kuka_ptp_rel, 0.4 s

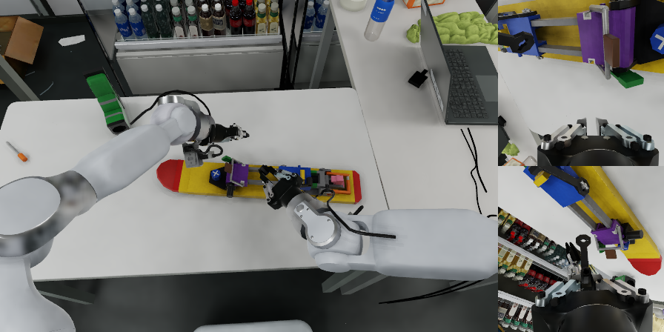R joints 32 48 -89 120 -97 14 -46, 538 -7 176, 78 42 -46, -60 71 -36, 14. L joints -27 -65 88 -59 38 -29 2, 701 33 77, 40 -56 -72, 19 82 -54, 14. Camera 168 37 896, 47 -1 -88, -3 -100 0

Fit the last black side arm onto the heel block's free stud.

R: PTP_REL {A1 -1.97, A2 2.27, A3 5.35, A4 -4.82, A5 13.03, A6 -0.58, A7 -6.66}
R: GRIP(0.0)
L: PTP_REL {A1 4.86, A2 -3.46, A3 -0.01, A4 9.53, A5 5.36, A6 2.54, A7 -11.28}
L: GRIP(14.9)
